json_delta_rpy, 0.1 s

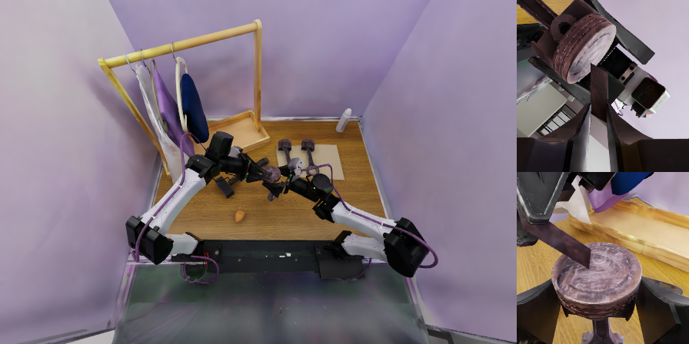R 245 -9 243, 48 87 5, 87 -48 -3, 71. L 218 14 309, 11 -86 -49, 57 -35 74, 16. Camera -143 40 976, 49 0 -87, -1 -100 0

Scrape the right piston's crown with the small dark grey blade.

{"right": {"position": {"x": -0.4, "y": 0.3, "z": 0.1}, "grip": 0.35}, "left": {"position": {"x": -4.8, "y": 0.2, "z": 1.4}, "grip": 0.00}}
